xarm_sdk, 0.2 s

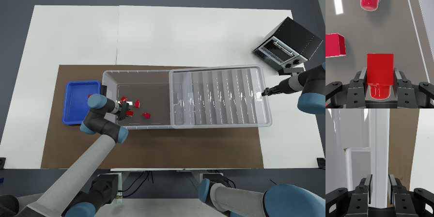R 633 -623 241, 0 -7 -100, 3 -100 7, 20. L 542 242 58, -6 -25 -97, -97 22 1, 30. Camera 434 7 863, 17 -2 -99, 0 -100 2
right.set_servo_cartesian([633.3, -622.7, 241.1, 176.0, 0.2, 1.8])
right.set_gripper_position(195)
left.set_servo_cartesian([541.6, 242.0, 57.8, 179.6, -14.7, -102.8])
left.set_gripper_position(296)

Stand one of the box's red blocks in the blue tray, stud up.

right.set_servo_cartesian([633.2, -622.5, 241.0, 176.0, 0.2, 1.9])
right.set_gripper_position(3)
left.set_servo_cartesian([543.1, 240.9, 62.5, 180.1, -14.8, -102.9])
left.set_gripper_position(0)
